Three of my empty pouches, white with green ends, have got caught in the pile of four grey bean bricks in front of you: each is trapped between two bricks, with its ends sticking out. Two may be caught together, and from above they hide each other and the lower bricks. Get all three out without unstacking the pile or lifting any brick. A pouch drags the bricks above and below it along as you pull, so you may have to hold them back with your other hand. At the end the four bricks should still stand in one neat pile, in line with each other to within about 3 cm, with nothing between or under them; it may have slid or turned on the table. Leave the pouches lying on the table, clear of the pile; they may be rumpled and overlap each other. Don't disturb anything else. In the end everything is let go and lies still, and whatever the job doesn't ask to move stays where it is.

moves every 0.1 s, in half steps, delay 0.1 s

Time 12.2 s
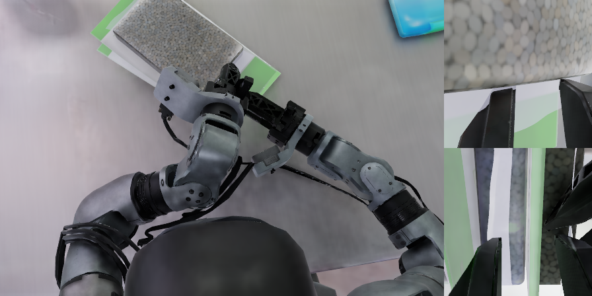C578 R505646302417503556497400502024e570633239 L502639308514558580540422549020e461633254

R500500500500500500476 L500508500
R500500500500500500489 L500508500
R500504498 L500508498
R500504498 L500506498
L500506498
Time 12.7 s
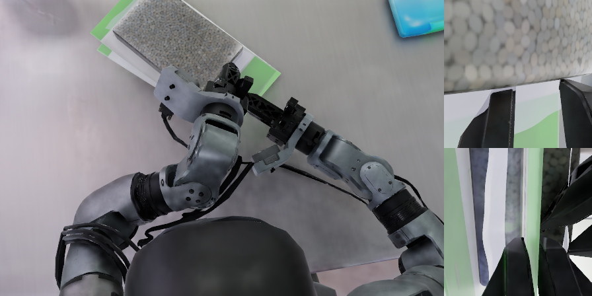C578 R505646303417502556498400501003e570633239 L502639308514557581540422548020e461633254

L500506498
L500506498
L500504498
hold
R524502482
R546502462
R565498450
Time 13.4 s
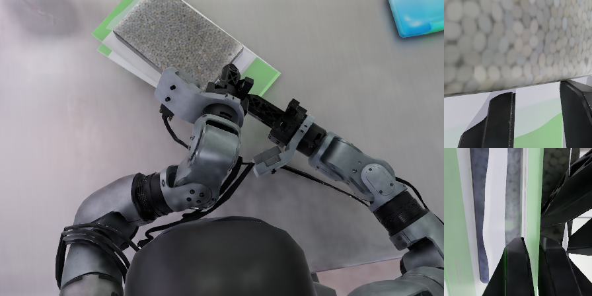C578 R506646301418502557498400501003e571632237 L502640308514558580540423549020e461633253

R543498466
R545496468
R552498461
R567496450
R543492468
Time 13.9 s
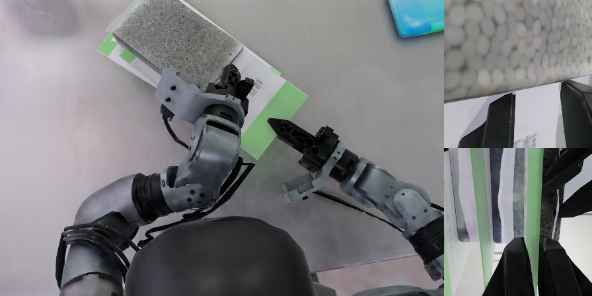C578 R518647291418504557496400502003e578625228 L502640308514558580540423549020e461633253

R543486470
R552490463
R567494450
R545492468
R547494468
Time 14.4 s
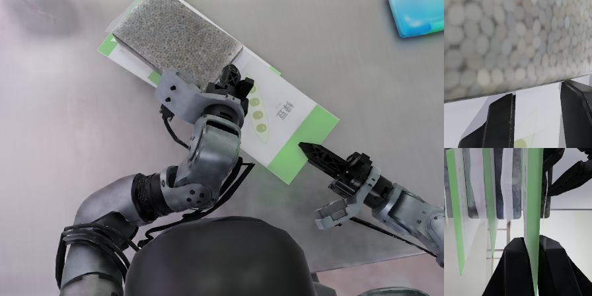C578 R529646282418504557497400502003e582617221 L502640308514558580540423549020e461633253

R554494463
R569498450
R547494468
R549494468
R556494461
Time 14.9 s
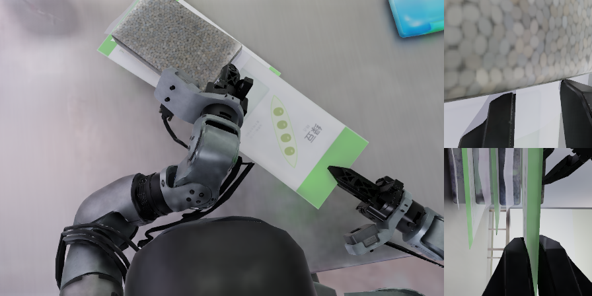C578 R539646274418503557497400501003e584610216 L502640308513558581540423549020e461633253

R569500448
R547498466
R554506475495508489498
R564512478488518481498
R556510485489516483498
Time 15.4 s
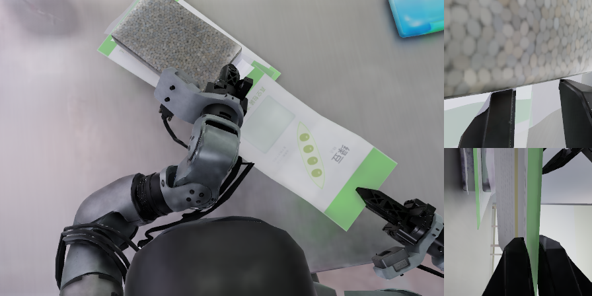C578 R550647265419507558494400504003e585605213 L502640308513558580540423549020e460633253

R553516509491518485498
R560528522488522481498
R568544528480526476498
R562544530480524480498
R550538529483520484498
